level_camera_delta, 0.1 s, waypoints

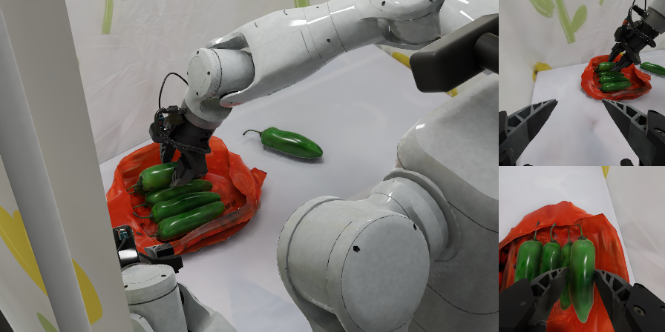R -139 971 936, -42 91 2, -38 -19 90, 44. L -193 894 677, -30 58 76, 93 2 36, 79. Camera 1035, 0 71 70, 100 0 0

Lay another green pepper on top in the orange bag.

R505483501500500500499
